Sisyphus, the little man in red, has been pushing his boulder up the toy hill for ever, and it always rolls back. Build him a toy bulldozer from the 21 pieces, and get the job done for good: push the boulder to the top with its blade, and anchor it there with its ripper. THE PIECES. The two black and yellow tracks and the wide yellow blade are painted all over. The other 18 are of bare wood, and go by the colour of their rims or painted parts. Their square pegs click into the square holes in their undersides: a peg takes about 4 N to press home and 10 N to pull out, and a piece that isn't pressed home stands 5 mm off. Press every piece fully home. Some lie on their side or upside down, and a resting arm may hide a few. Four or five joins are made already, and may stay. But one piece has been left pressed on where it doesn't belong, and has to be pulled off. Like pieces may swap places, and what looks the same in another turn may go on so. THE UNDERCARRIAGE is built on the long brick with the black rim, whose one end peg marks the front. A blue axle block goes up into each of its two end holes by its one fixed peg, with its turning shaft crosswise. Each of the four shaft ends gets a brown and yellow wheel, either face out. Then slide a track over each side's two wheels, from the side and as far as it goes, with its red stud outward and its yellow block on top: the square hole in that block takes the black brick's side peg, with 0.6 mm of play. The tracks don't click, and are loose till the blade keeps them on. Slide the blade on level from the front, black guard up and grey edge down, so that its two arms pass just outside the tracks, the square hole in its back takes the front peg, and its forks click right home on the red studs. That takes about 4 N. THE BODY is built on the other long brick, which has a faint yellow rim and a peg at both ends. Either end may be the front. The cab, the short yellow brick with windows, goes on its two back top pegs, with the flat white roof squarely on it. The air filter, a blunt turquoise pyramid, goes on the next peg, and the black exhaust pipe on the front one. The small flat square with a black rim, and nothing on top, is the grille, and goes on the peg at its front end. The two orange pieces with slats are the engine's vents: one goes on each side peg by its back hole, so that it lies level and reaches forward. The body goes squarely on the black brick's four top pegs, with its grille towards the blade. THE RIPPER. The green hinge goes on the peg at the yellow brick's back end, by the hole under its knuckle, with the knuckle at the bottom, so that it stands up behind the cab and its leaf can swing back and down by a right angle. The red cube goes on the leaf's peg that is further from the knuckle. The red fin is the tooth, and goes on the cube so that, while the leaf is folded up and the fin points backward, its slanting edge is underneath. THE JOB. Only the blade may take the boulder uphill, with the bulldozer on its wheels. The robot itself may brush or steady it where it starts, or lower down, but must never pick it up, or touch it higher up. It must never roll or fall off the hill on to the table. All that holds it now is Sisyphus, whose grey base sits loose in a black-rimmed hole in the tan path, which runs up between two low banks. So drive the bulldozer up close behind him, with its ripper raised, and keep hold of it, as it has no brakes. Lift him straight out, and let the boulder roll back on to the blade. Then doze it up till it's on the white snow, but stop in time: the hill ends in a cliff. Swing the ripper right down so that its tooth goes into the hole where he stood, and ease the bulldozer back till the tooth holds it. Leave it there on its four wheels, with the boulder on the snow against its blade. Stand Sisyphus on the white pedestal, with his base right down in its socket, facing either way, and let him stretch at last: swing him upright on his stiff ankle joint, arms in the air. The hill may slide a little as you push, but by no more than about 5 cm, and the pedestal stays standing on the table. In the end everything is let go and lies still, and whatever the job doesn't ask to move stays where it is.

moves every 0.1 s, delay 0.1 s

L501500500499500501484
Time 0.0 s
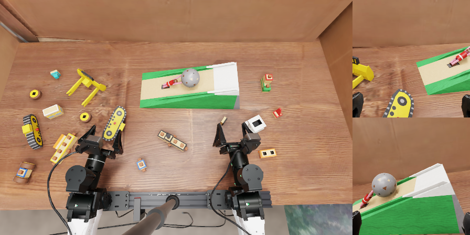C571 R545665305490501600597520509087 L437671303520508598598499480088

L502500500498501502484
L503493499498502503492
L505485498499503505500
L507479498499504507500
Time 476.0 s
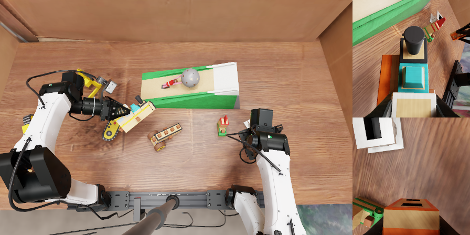C571 R565687293517596521534514407031 L456667318587549508545428447031

R468474510505488511490
R466474513505488514490
R463475514504488516490
R458473516503486519490
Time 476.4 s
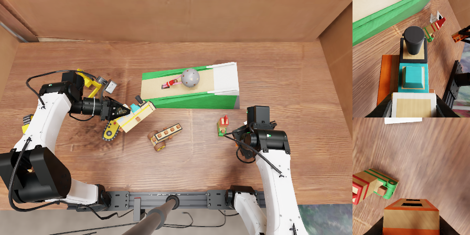C571 R556683294504597522542519411031 L456667318587549508545428447031

R456473515502486521490
R455471514502485522490
R454469513503485523490
R453466512503485523490
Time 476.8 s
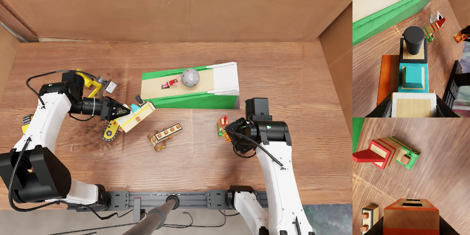C571 R546677297484597520548526416031 L456667318587549508545428447031

R453464510503485523490
R451465513504485523490
R449466516505486524490
R461473512504489518490
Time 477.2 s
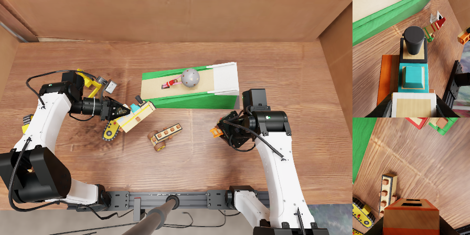C571 R533670300462591517552536422031 L456667318587549508545428447031

R461477515504490517490
R458479519505490517490
R458481519505491517490
R456480516503491518490
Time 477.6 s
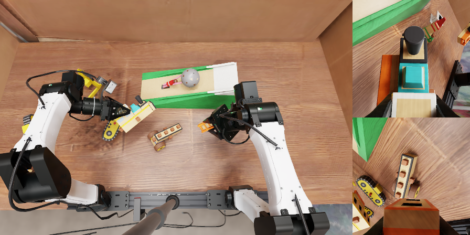C571 R523668304448584514554545428031 L456667318587549508545428447031

R453479515502491519490
R457479514502491517490
R455479511500491518490
R452478510500490519490
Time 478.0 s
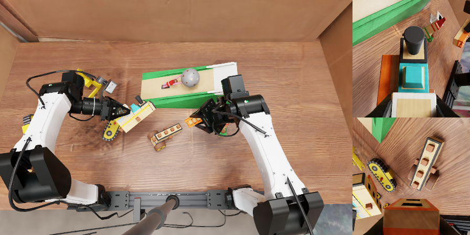C571 R511667308436576509553553434031 L456667318587549508545428447031

R457479508500491517490
R456479504498490517490
R453478503498489518490
R459479503499490516490
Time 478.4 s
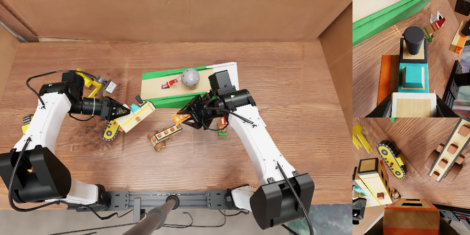C571 R499666311426567502552559438031 L456667318587549508545428447031

R458479499497490517490
R455478498497489518490
R461479498497490516490
R461480494495488516490
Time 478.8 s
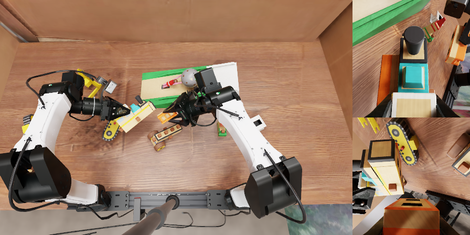C571 R487665311418557493550564442031 L456667318587549508545428447031

R460479493496488517490
R463479494497489515490
R468482493496490513490
R471484496496491512490
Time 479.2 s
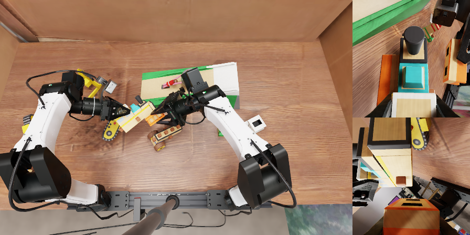C571 R477664309414547482548568445031 L456667318587549508545428447031

R472486497497491512490
R480486498497493509490
R484487501498495508490
R486487503500496507490
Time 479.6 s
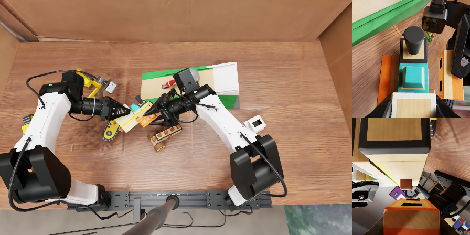C571 R471665309412541476548569445031 L456667318587549508545428447031

R486488503500497506490
R488489502500497506490
R489488502500497505490
R491491500498497504490
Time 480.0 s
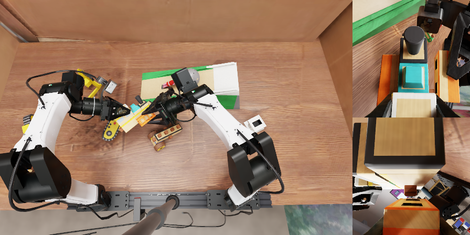C571 R469666310412540475547570446031 L456667318587549508545428447031

R492493498498497504490
R494494496498497504490
R494494496498498503490
R494494496498498503490
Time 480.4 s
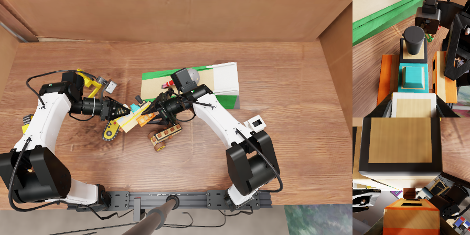C571 R469667310412540475547569445031 L456667318587549508545428447031

R495494496497498503490
R495495496498498503490
R495495496498497503490
R495495496498497503490
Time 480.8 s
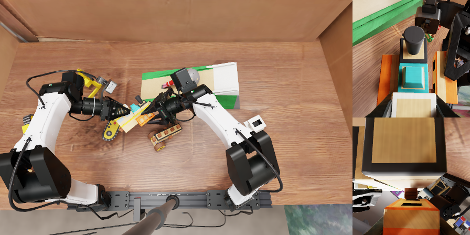C571 R469666310411539475546569445031 L456667318587549508545428447031

R496495496498497503490
R495495496498497503490
R495495496498497503490
R495494496499497503490
R495495496499497503490
R495494496499497503490
R495495496498497503490
R495495496498497503490
R498496497499499501490
R501498499500500500490
R495491497501497505490
R490483496501493510490
R490484496501493510490
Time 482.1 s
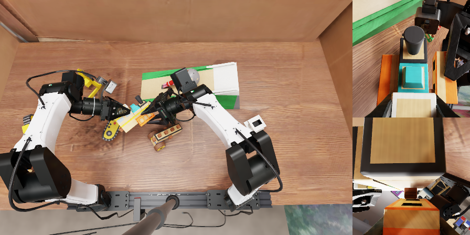C571 R469666310411539475546569445031 L456667318587549508545428447031

R491486497501494508490
R492489498501496506490
R494491499501497505490
R495494498501497503490
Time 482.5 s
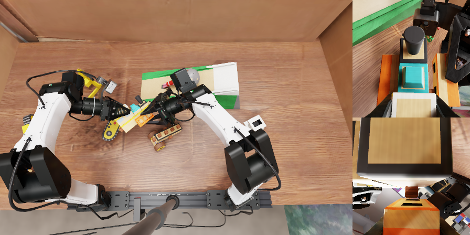C571 R468666309411536473545571446031 L456667318587549508545428447031

R496497497500498502490
R497500498
R497500497
R497500497
R497499497
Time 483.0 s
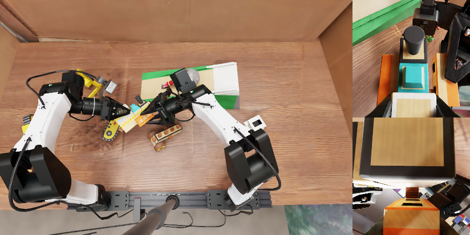C571 R468666309411536473545571446031 L456667318587549508545428447031

R497498498
R497498498
R497498498
R497498498
R497498498
R497498498
R497498498
R497497498
R498497499
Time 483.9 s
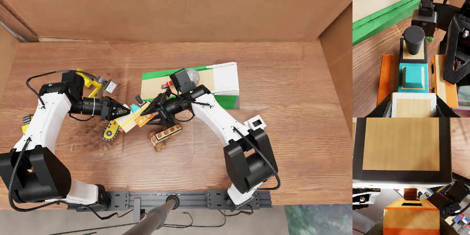C571 R468667309411536472545571446031 L456667318587549507545428447031

R498497499
R499497500
R498496500
R498496500
R498495501
R497494501 L500499501
R497494502
R497494502 L500499501501500499490
R497494502 L501498501
R497494503501500502490 L501498500
R498495503 L501498500
R498495502501500501490 L501498499
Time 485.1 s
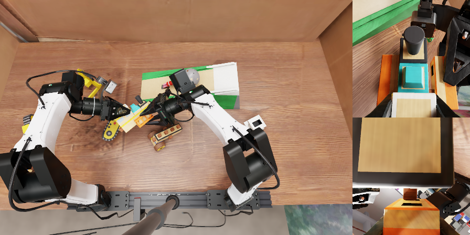C571 R468667309411535471545572446031 L456667318587549508545428447031

R498496502 L501498499
R498495503 L501498498500501499490
R498495503 L501497499500501498490
R498495503 L502496501501500497490
R498496503 L502496503
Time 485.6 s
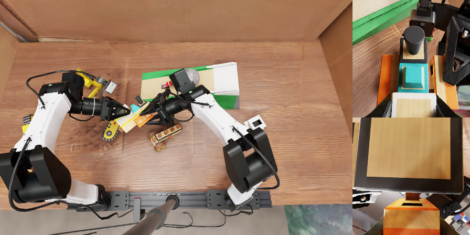C571 R467666309410534471545572447031 L456667318587548507544428447031

R498496503 L502496503
R498496503 L501498501
R498495503501501501490 L500499500500500499490
R498496503
R499497501500501500490
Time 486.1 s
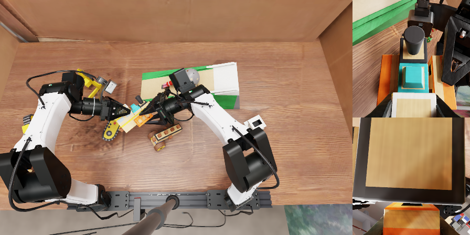C571 R467666309410534472544572447031 L456667318588547507544427447031

R499497501
R499496500 L501500501
R499496501
R499496501
R499496500
R499496500
R499496501
R499496500
R499496500
R499496500
R499496500
R499496500
R499496500
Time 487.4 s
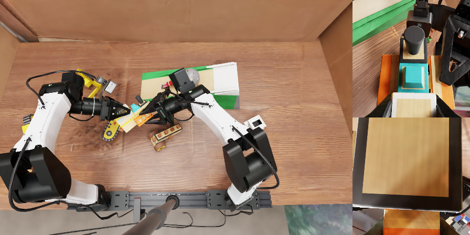C571 R467666310410534472544572446031 L456667318588547507543427447031

R499496500
R499497500
R500500503502500499490 L501497499499500498490
R500504505502501498490 L503494497498500497490
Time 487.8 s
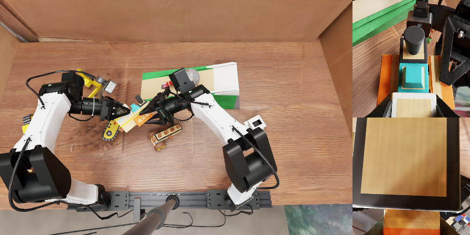C571 R467666310410534472544571446031 L456667318588547508543427447031

R501508507503502496490 L504492497498500496490
R501511509503502495490 L506490495497500494490
R501515511504503493490 L507487494497500493490
R502518514505504492490 L509485494497500492490
R502522517505504491490 L510483494496500491490
R503525519506505489490 L512480492496500489490
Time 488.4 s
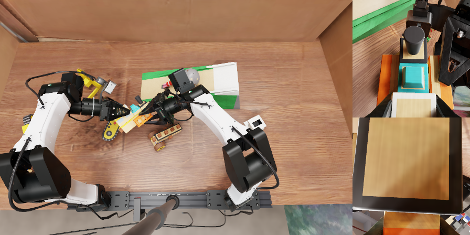C571 R467666309411535471545571446031 L456667317588547507543426448031

R503529522507506488490 L514478492495500488490
R505532524508507487490 L515475492495500487490
R505535526508509484490 L517473491495500485490
R505537527509510481490 L519471490495500484490
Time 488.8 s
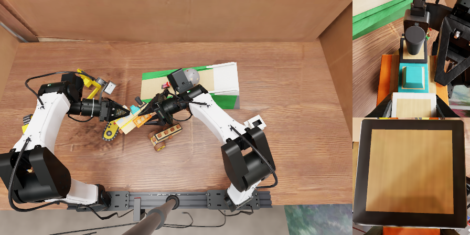C571 R466667309411535470546570445031 L456666316588547506543425449031

R506536528507508483490 L519471491495500484490
R507536530506506484490 L519471491494499484490
R507537529508506487490 L519471492494499484490
R508538527511506490490 L520471491495500484490
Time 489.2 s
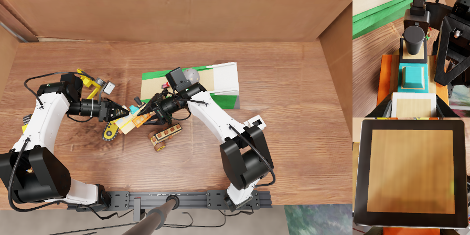C571 R465667309412536469548568444031 L455666316588547506544425450031

R509538526513509489490 L521471491496501484490
R510538525514511487490 L522471490495501483490
R511537524510511484490 L524471489495501482490
R512535525507509482490 L524470490495501481490
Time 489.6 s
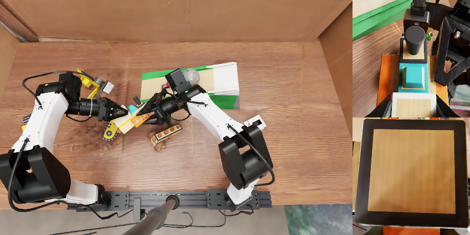C571 R464668309411534470545572447031 L454667317587549507545427449031

R510527520506507486490 L520477493496500485490
R508521518506506489490 L517482497499500488490
R507518515505504492490 L514487499500500491490
R506514512504503494490 L512490500500500492490
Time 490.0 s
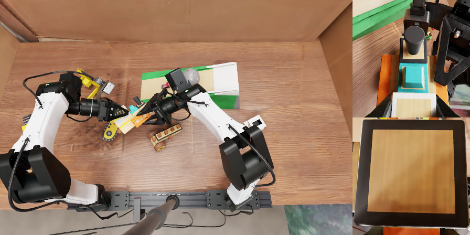C571 R465667309411535470546570446031 L455666317587548507544427449031

R505510509503502495490 L510492500500500494490
R504508507502502496490 L508494500500500495490
R504507506502501497490 L507495499499500496490
R504505504501501498490 L506497500500500497490
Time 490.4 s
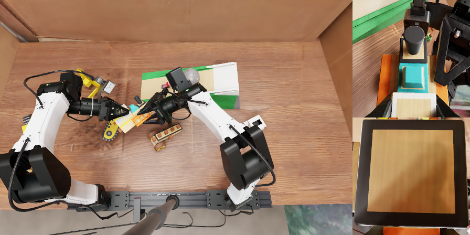C571 R465667310412536471547570446031 L455666317588548507544427448031

R503503503501501499490 L505499501
R503500502500500500490 L504501501501500499490
R503499501 L503502501
R503499500 L503501500
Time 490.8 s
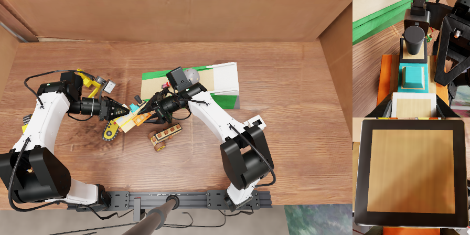C571 R466667310412537471547571447031 L455666318588548507544428447031

R502499500 L502502500
R502499500 L502501500
R502499500 L502501500
R502499500 L502501500
R502499500 L502501500
R502499500 L502501500
R502499500 L502502499
L502501499
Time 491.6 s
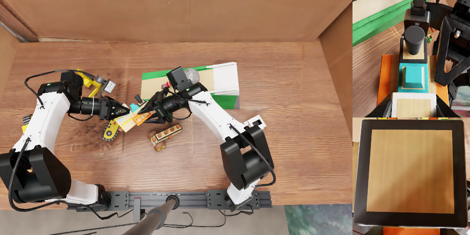C571 R466667311412537472547571447031 L456666318588547508544428446031

R501498499 L502501499
R501498499
R501498499
R501498499
R501498499499500500514
R501498499499500501514
R500498500499500501512
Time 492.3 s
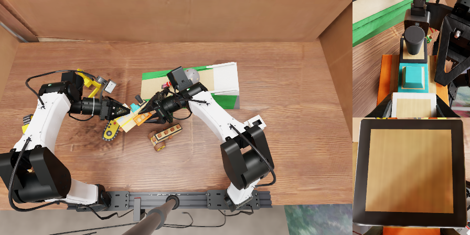C571 R466667310412537471547570446037 L456666318588547508543428446031

L499501497
L499502497
L499502498
L499502498
L499502498
L499502498
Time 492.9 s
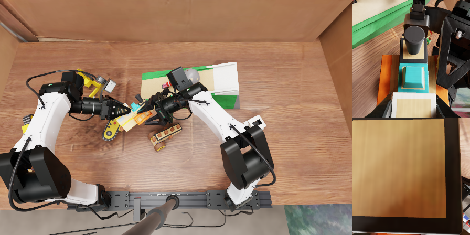C571 R466667310412536471547570446043 L456666319588546508543427446031

L499501497
L499502498
L499501499
L499501499
L499501499
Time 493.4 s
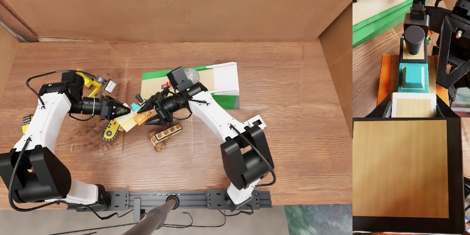C571 R466667310412536471547570446043 L456666318588546508543427447031

L499501499
L499501499
L499501499
L499501499
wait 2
R501496502502500501500
R502491505
R505489506503499501500
R508487508504499502500
R512491510504500502500
R515492511504500502500
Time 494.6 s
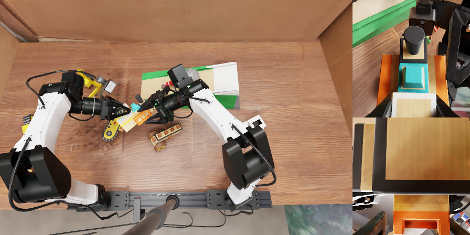C571 R467664310412537470547570446043 L456666318588546508543427447031

R516492511504500502500
R515494510504499502500
R509498507503499502500
R507500507503499502500
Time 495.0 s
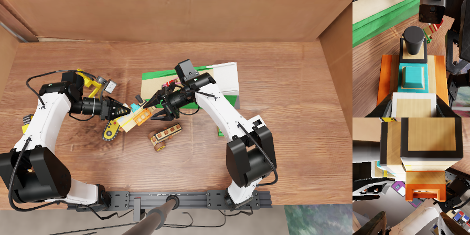C571 R472661313411537471547570446043 L456667318588547508543428446031

R507501506
R508501506
R507501506
R505504503
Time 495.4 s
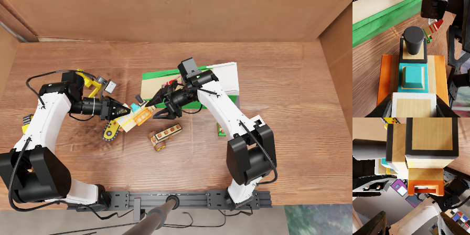C571 R474660313411536472546571447043 L456667318588547508543428446031

R503507501499499500500
R503510499
R503511499497500499500
R503510499
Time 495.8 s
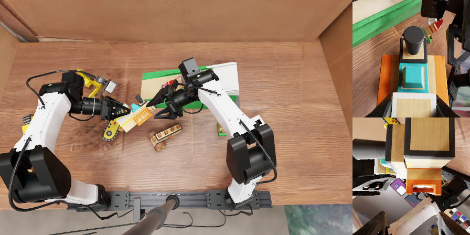C571 R475660313411536471546572448043 L456667318588547508543428446031

R503509499497500499500
R503509499497500499500
R503510499497500499500
R503509499
R503509499
R503509499
R503509499
R503509499
R503509499
R503509499
R503509499
R503508500
R503507499
R502505499
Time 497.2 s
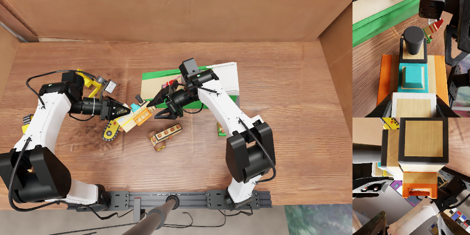C571 R475662314412536471547571447043 L456667318588547508543428446031

R501503498
R501503498
R501503498
R501503498
R501503498
R501503498
R501503498
R501503499
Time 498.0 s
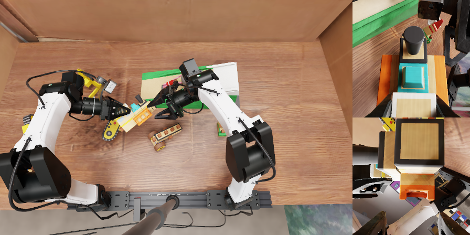C571 R475662314412536471547571447043 L456667318588547508543428446031

hold
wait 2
L497491502502498498490
L494483504505496497490
R503497499503500500527 L485483506505493497490
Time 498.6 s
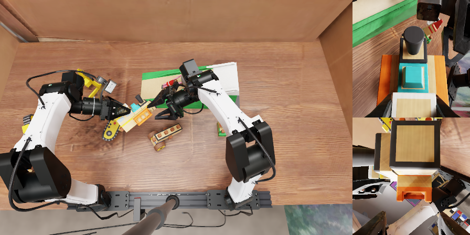C571 R475663313412536470547571447043 L456666318588546508543427446031

R505493497506501499527 L477486508504491498490
R509493496510501498514 L474493508502490499490
R512490495514501497500 L476497507501491500490
R515488497520501495500 L480503505500494502490
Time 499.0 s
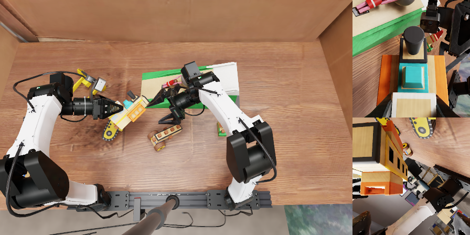C571 R477664312412538471548570446071 L450663320588544517546428449031

R518491498523502494500 L483510503499495504490
R521496498525502492500 L489511502498498503490
R524499498525502490500 L492513502497499503490
R525500499526503489500 L494510503498499503490
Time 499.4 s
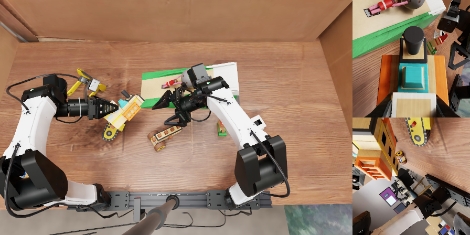C571 R483664310414547479551575458071 L446664321587544521549427452031

R526501500527503488500 L494510503498499502490
R528502500526503487500 L495510503498499502490
R529502501526503487500 L495510502498499502490
R530504502526503486500 L495509502497500502490
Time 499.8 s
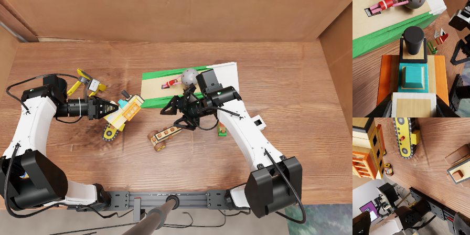C571 R491666308419559493558577473071 L446664321587545521549427452031

R530504502525503485500 L495509503498500502490
R531504503525503485500 L495508504
R532504504525503485500 L495508504
R533505504525504484500 L494508504
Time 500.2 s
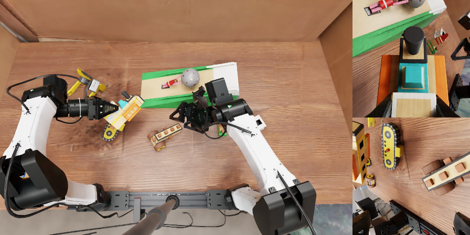C571 R499669307427568507567573487071 L446664320587545521549427452031

R533505504524504483500 L494508504
R534508505523504483500 L495508504
R536511506523505482500 L495508504
R537514505522505482500 L495509504
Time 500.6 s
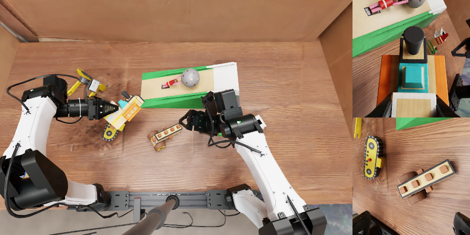C571 R509672306438575524577564499071 L446664320587545521549427452031

R537514504521505481500 L495509504
R538513505521506480500 L495509504
R539513505521506480500 L494508504
R540513505520507480500 L495508504
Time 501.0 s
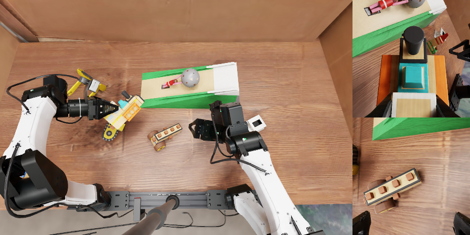C571 R519679305451578539586550507071 L446665320587545521549427452031

R541513504519507479500 L495507504
R541512504518508479500 L496505504
R542512503518508479500 L496505504
R543512503517509478500 L496505504
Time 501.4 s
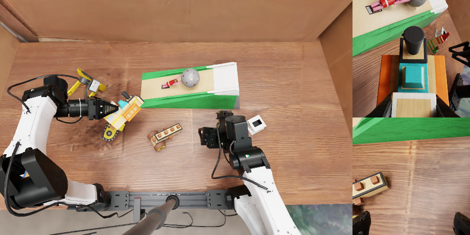C571 R529686303467577554594534509071 L445665320587545520549427453031

R542511502516509478500 L496505504
R532504503513508483500 L496505503
R530503504511508485500 L496504503
R528502505511508486500 L497501502
